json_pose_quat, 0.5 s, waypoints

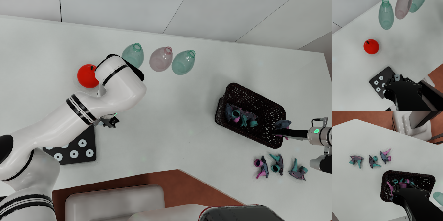R 252 -488 174, 22 -2 -97, 26 96 3, 31. L 322 135 132, 0 0 -100, -57 -82 0, 24. Camera 158 207 861, 24 -35 -91, -10 -94 34
{"right": {"position": [0.252, -0.488, 0.174], "rotation": [0.112, 0.133, 0.985, 0.003], "gripper": 0.031}, "left": {"position": [0.322, 0.135, 0.132], "rotation": [0.001, 0.954, -0.299, 0.000], "gripper": 0.024}}

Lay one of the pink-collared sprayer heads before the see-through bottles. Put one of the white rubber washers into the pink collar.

{"right": {"position": [0.273, -0.368, 0.182], "rotation": [0.104, 0.453, 0.858, 0.219], "gripper": 0.000}, "left": {"position": [0.324, 0.095, 0.187], "rotation": [0.000, 0.953, -0.302, 0.001], "gripper": 0.021}}
